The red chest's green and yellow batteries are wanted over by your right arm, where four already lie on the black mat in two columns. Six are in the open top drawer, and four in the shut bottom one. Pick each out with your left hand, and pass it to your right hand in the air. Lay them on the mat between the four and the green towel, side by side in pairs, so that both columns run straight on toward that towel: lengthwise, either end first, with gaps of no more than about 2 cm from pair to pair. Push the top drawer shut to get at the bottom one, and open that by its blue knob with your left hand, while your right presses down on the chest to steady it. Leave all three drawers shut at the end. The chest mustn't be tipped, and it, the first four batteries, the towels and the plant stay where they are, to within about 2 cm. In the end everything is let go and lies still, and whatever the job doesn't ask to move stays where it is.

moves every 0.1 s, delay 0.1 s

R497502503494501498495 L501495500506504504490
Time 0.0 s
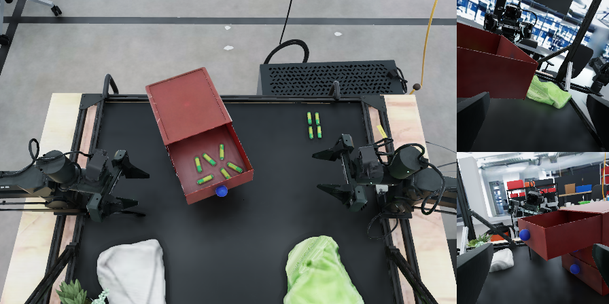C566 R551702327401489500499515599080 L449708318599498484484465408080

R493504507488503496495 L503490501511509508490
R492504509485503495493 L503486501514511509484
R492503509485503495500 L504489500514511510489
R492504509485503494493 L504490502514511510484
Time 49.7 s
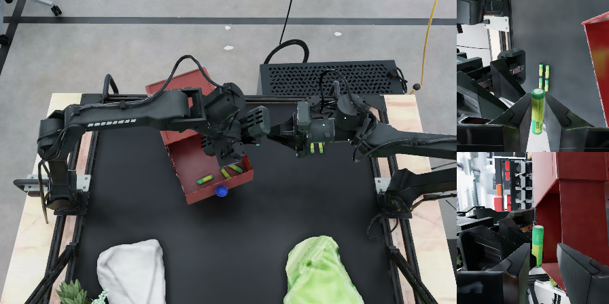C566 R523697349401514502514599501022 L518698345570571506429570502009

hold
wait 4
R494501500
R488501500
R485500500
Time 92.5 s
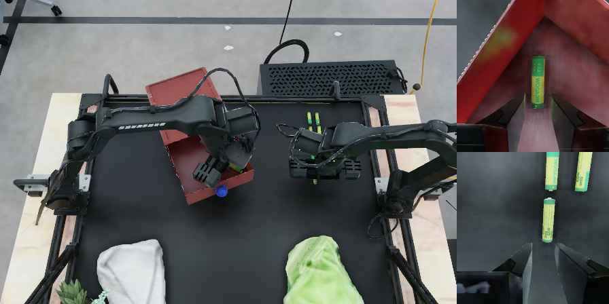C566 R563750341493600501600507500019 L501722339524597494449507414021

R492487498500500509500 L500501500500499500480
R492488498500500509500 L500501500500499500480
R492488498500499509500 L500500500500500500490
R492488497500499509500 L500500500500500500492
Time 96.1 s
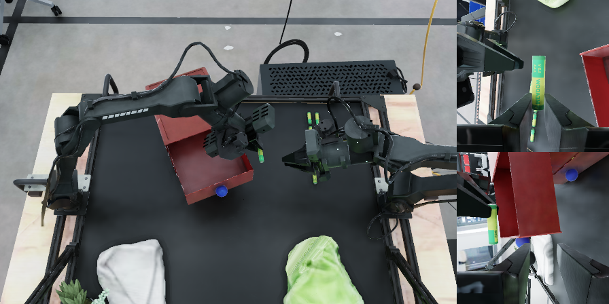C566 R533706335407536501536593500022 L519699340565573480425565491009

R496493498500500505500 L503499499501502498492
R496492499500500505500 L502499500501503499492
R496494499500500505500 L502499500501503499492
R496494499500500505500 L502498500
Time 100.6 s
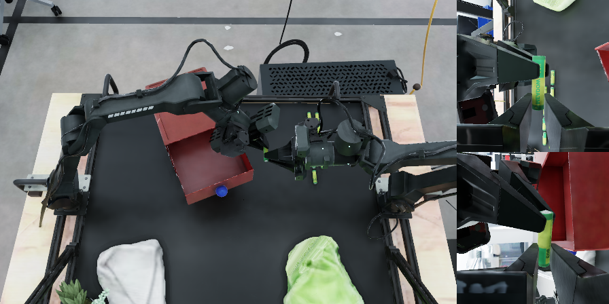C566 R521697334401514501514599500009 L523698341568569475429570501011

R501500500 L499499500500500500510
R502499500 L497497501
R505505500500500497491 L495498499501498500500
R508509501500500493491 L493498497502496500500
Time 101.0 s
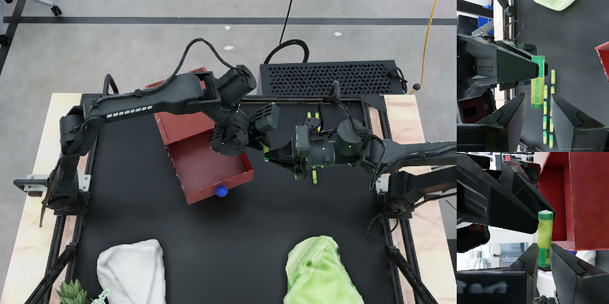C566 R522698334401515501515599500009 L522697341568569476429570501021

R510512502500500491491 L492498495503495500500
R510511502500500492491 L493499496502495501500
R509511501500500493491 L493501494503495501505
R509511501500500492491 L494502493503494501505
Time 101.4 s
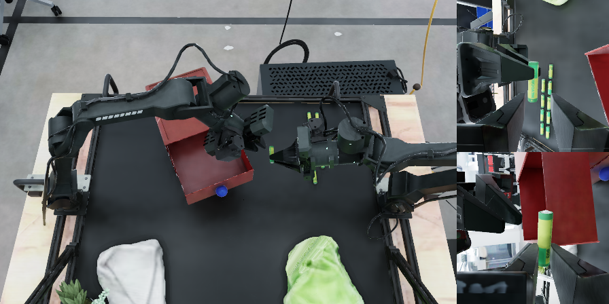C566 R525702335403525501525597499009 L519696339569570483429570500022

R510511502500500492491 L494502493503494501500
R510511502500500492491 L494502494503494501500
R509511501500499492491 L494501494503494500500
R509511501500500492491 L493502493503494500500
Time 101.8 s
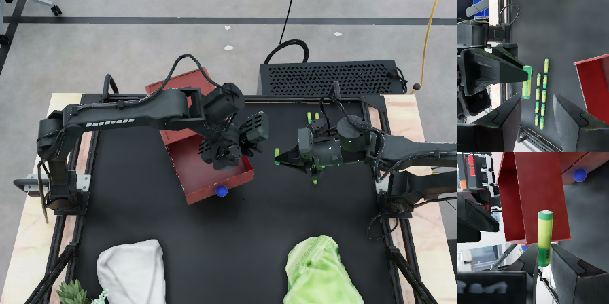C566 R529707335407536501536593499009 L517697336569572492428569497025

R510511501501500492491 L493502493503494501500
R509510502501500492491 L494502493503494501500
R509511502500500492491 L494501494503494500505
R510510502500500492491 L494502494503494500505
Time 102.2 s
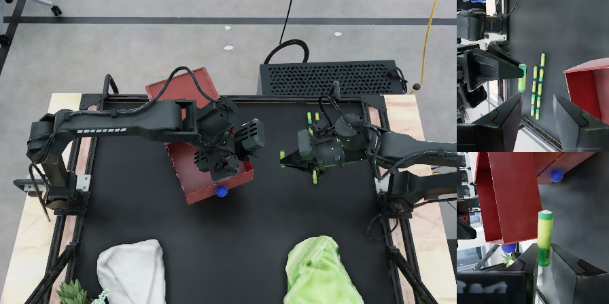C566 R534712336412548501548588499009 L514697333569572502428569494027

R510512501500499492491 L493502494504493501500
R510511501500499492491 L493502494503493501500
R509511502500500492491 L493502494503494501500
R509511502500500492491 L494502494503494501500
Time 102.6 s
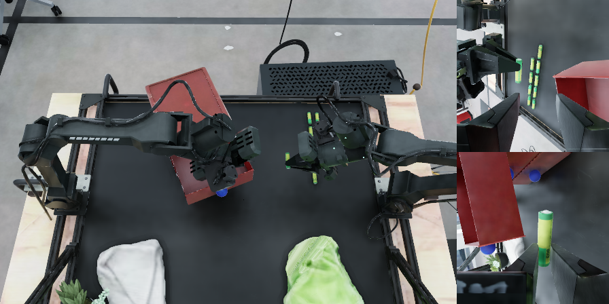C566 R537715336417556500556583499009 L512698331568572511428569492030

R510511502501500492491 L494501493504494501500
R510511501501500492491 L494502494503494501500
R509511502500500492491 L493502494503494500505
R509511502500500492491 L493502494503494500505
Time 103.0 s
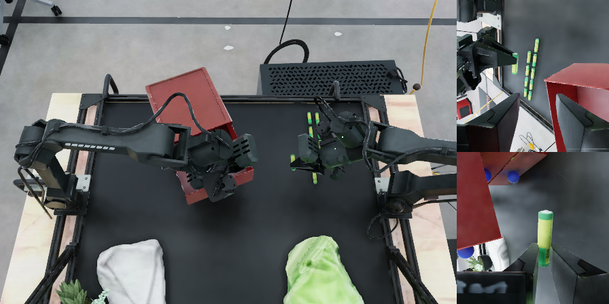C566 R542720337425566500566575499009 L509698328566572521428569490032

R510512502500500492491 L493501493503493501500
R509511501500500492491 L494501494503494501500
R510511502500500492491 L494501494503494500500
R510511502500500492491 L493502493503494501500
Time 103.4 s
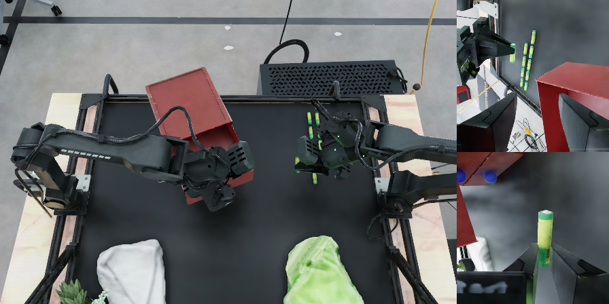C566 R546725337433574500574567499009 L506699325564571529429569487034

R510511502501500492491 L493502493504494501500
R509510502501500492491 L494502493503494501500
R510511502500500492491 L494502494503494501506
R510512501500500492491 L493502493503494501506
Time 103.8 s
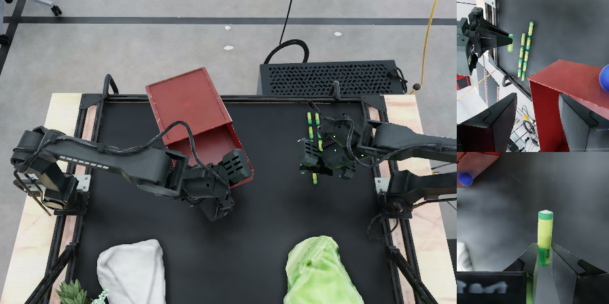C566 R549728338440580500580560499009 L504699323561570537430569485035

R510512502500500492491 L493501493504494500500
R510511502500499492491 L494502494503494500500
R510511502500500492491 L494502494503493501500
R510511502500500492491 L494503493504493501500
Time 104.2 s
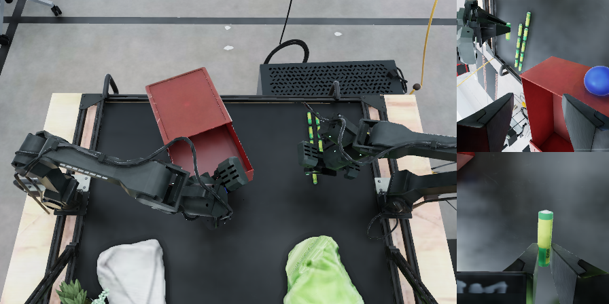C566 R553733339450586500586550499009 L501700320557568545431570483040

R510512502500500491491 L493504493504493501500
R510511502500500492491 L493503495504493501500
R510511502501500492491 L493504495504493501506
R510511502500500492491 L494506495504492501506
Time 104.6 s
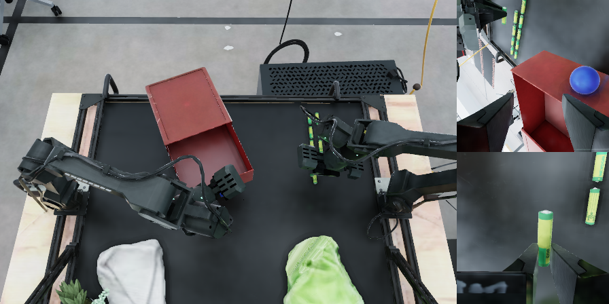C566 R558738339461592500592539499009 L498701318551565556432570480042

R510512502500500491491 L494507495504492501500
R510511501500499492491 L494506495504492500500
R510511501500499492491 L495506497504493500500
R510511502500500492491 L495507497503494501500
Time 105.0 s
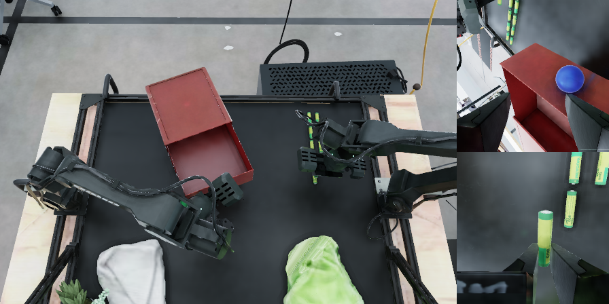C566 R561742340470595499595530499009 L496703316545562564433571477045

R510512502500500492491 L495508497503494501500
R510511502500500492491 L496508497503495500500
R510511502500500492491 L497509499503495500500
R510511502500500492491 L497509500503495501500
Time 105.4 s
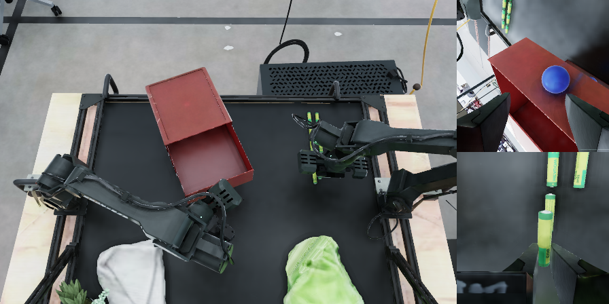C566 R565746341481598499598519499009 L495706315539560570435572475045

R510511501501500492491 L497509501503495501500
R509510501501500493491 L498507500502496500500
R507507501500500494491 L499505500
R504508501500500496491 L499504500501499500500
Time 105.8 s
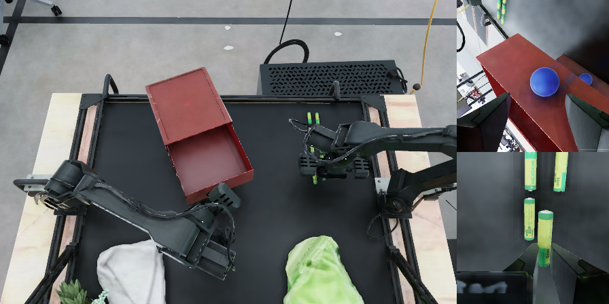C566 R569750341491600500600509500009 L494709315535557574436572474045

R502508500 L499503501
R502508500500500498491 L500503500501499501500
R502507500
R501507500 L500501501
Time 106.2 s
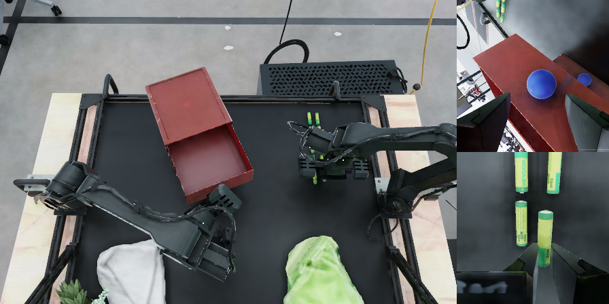C566 R570753341494600500600506499009 L494710315534557575436572474045

R502507500500500498491 L499501501
R502506500
R502505501 L499502500500499500500
R501505500500499499491
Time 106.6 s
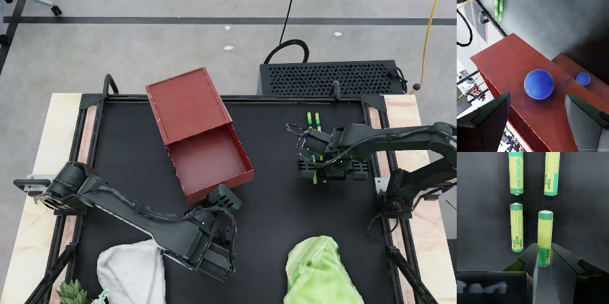C566 R570755341496600500600504499009 L493711315533557575436572474045

R501506500 L500501501
R501506500500500498491
R501505500 L500502500501499500500
R501505500 L499502500
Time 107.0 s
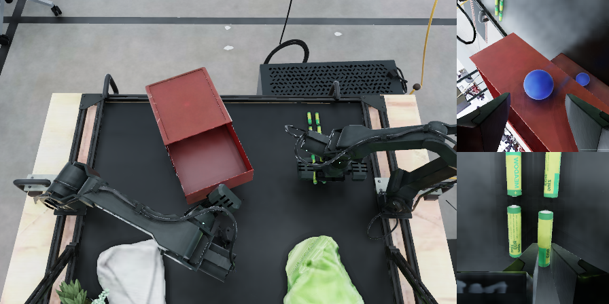C566 R571757342498600500600502500009 L493711315533556576437573474045

R501505500 L499501500
R502505501500500499491 L500501500
R502505500
R500503500
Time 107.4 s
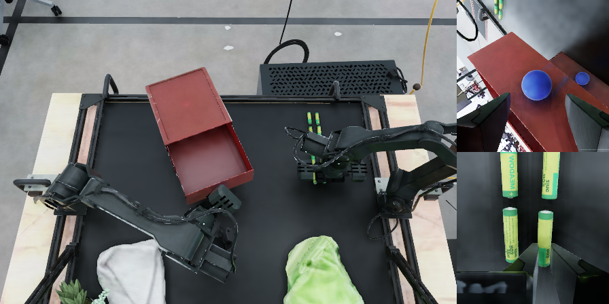C566 R571759342499600500600501499009 L493712315532556576437573474045

hold
hold
hold
R500500501500500499514 L501504505
R500500500500500499510 L503506510
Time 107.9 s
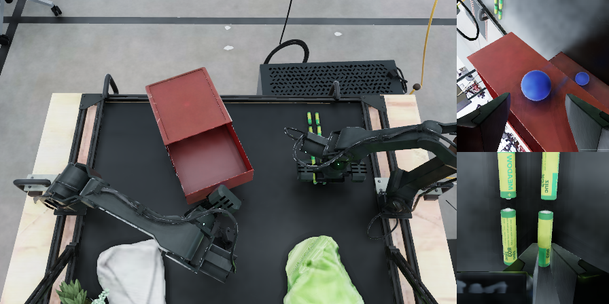C566 R571759342499600499600501499010 L493712316532556576437573473045

R500495500500500500507 L502506513
R499488500 L500505514
R497485501 L498504513
R498486500 L499504512
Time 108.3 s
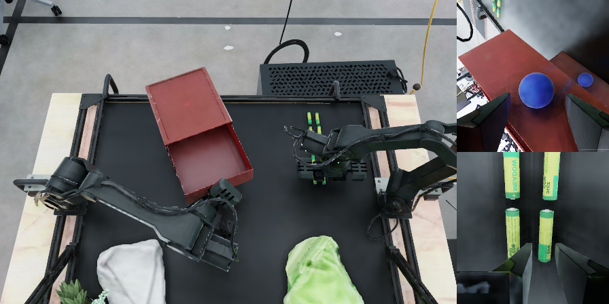C566 R571757342500600500600500500019 L494714321532556576437573474045

R495488502500500501500 L497502514
R491488503500500503500 L495501514
R490489504500500504500 L494501514
R490490503500500503500 L494500513
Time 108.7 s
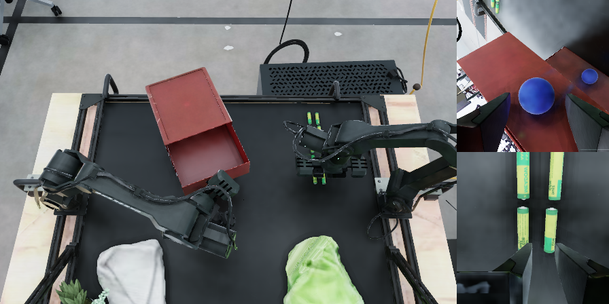C566 R569752343498600500600502499019 L492715326532556576437573474045

R490491503500500503500 L494500513
R489490504500500503500 L494500514
R489491504500499503500 L494501514
R488491504500499503500 L495500514
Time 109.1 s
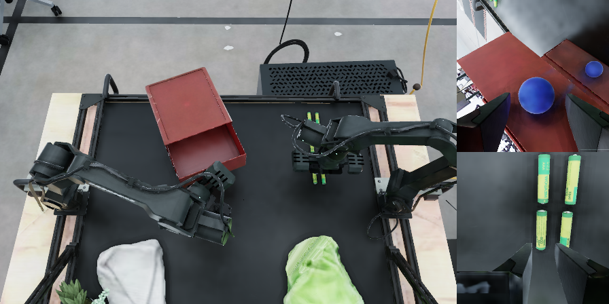C566 R564748345493600500600507499019 L490715332533556576437573474045

R489491503500500503500 L495501514
R489491504500500504500 L494500514
R489491504500500504500 L494501514501500501500
R489491503500500503500 L494501513
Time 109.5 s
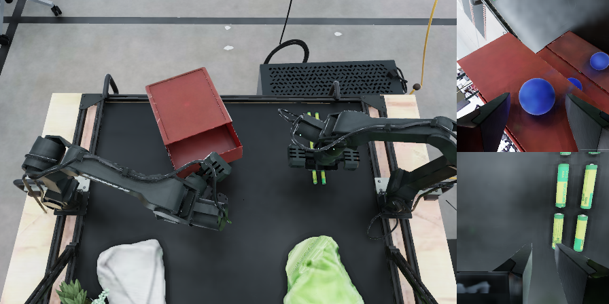C566 R560745346489599500599511499019 L488715337532556576437573473045

R488491503500500503495 L494500513
R489491503500500503495 L494500514
R489491504499500503500 L494500514
R489491504500500503500 L495501513
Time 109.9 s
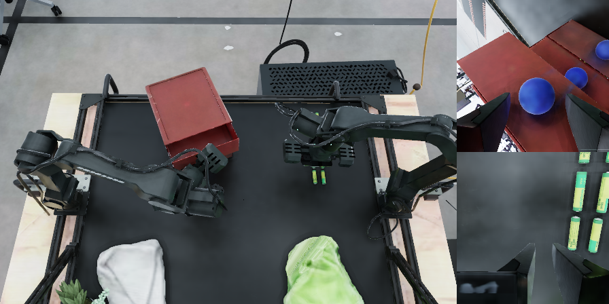C566 R556741348484599500599516499014 L486715342532556576436572474045

R488491504500500503500 L495500513
R489491503500500503500 L494500514
R489491503500499503500 L494501514
R489491504500499503500 L494500514
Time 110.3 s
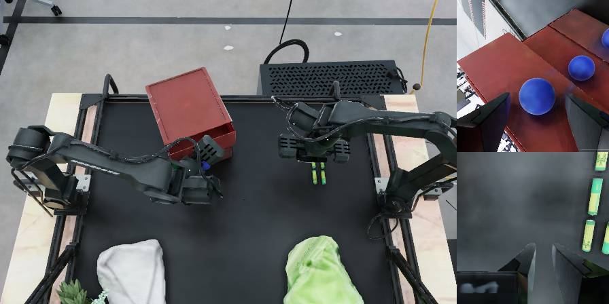C566 R551738349480598501598520499014 L484715348532556576436572474045

R489491504500500503500 L494500513
R489491504500500503500 L494501514
R490491503500500503500 L496500511
R489491504500500503500 L497500507
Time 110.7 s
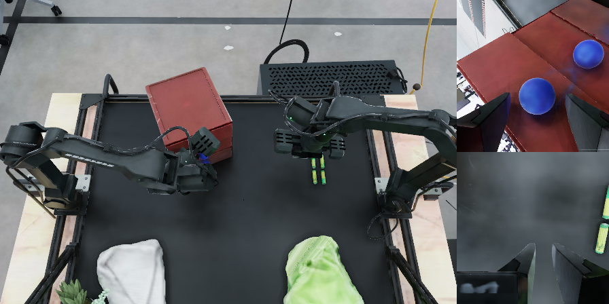C566 R547734351476597501597524500014 L482715353532556576436572474045

R489491504500500503500 L498500503
R489491503500500503500 L499501503
R489491503500500504500 L502502497500499501500
R488491504499500504500 L503505491500499504500
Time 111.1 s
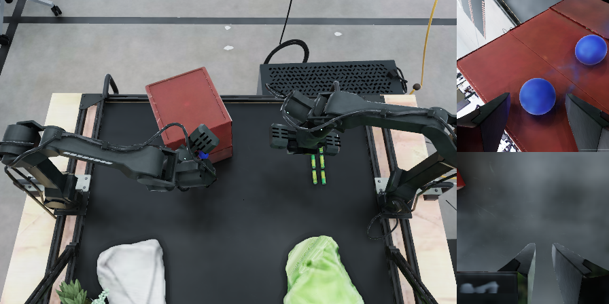C566 R542731352472596501596528500014 L481715354532556576436572474046

R489491504499500503500 L505505487500499504500
R489491504500500503500 L505505487499500504500
R489491503500500503495 L505508489499500504500
R489491504500500503495 L504510492499499505500
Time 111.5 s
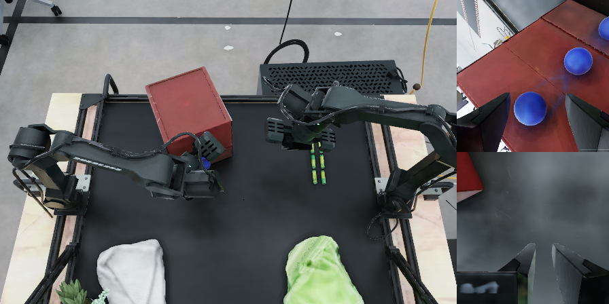C566 R538727354467595501595533499012 L483717349528558576432568473046

R488490504500500503500 L503512492499499505500
R489491503500500503500 L503512492498499505500
R489491503500500503500 L502513495499499504500
R489491504500500503500 L500515498499499504500
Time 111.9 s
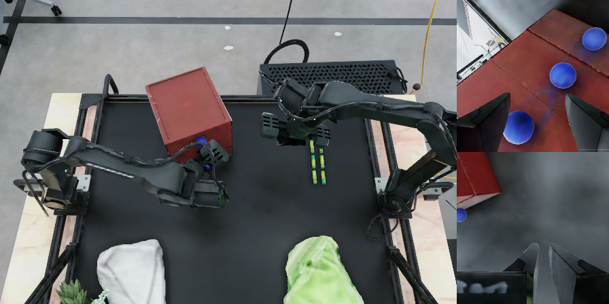C566 R534724356464593501593536500009 L484722346523561576428563471046

R488490505500500504500 L499516499499500505500
R489491503500500503500 L499515500499500505500
R489491503500500503500 L500515500499500504500
R489491504500500503500 L500515500499499504500
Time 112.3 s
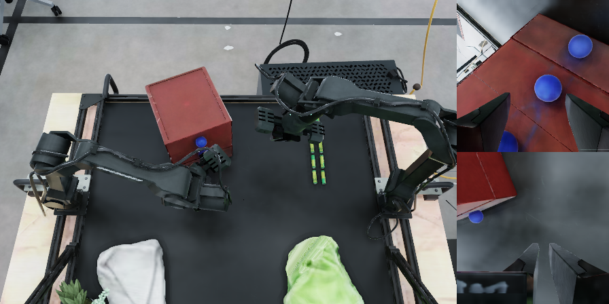C566 R529720357460592501592540500009 L483727346519563575425559470046

R489491504500500503500 L499515500499499504500
R489491504500500503500 L499514500499499504500
R489491504500500503500 L499514500499500504500
R489491503500500504500 L500514500499500504500
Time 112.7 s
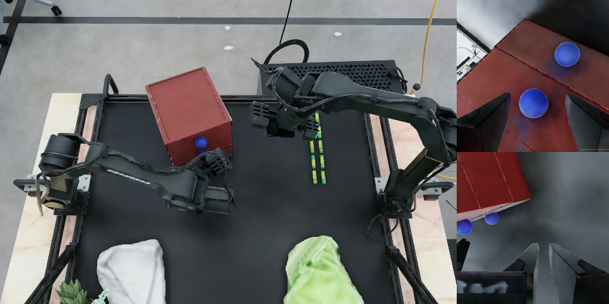C566 R524716359455590501590545500009 L483734346514565575422554469046

R489491503500500503500 L499514500499499504500
R489490504500500503500 L500513500499499504500
R489490504500500503500 L499510500500500503500
R489491504500500503500 L500507500
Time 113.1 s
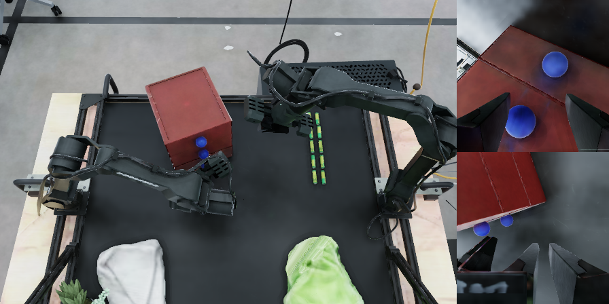C566 R520713360452588501588548500009 L483738346511566574420550468046

R488491504500500503500 L500506500500500502500
R489492503500500503500 L500505500
R489491503500500503500 L499505500499499502500
R489491503500500503500 L500505499
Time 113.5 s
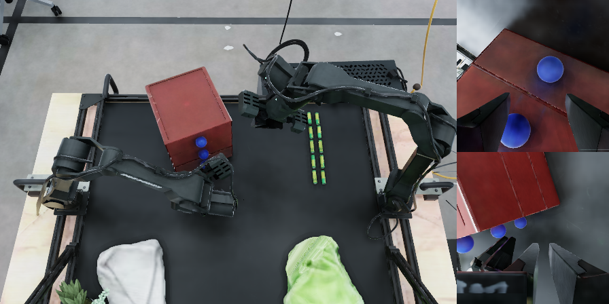C566 R516710362449586501586551500009 L482740346509566574419548468046

R488490504500500504500 L500505500
R489492503499500503500 L500505500500500501500
R489491502500500503500 L500506500500500502500
R489492503500500503500 L500505500
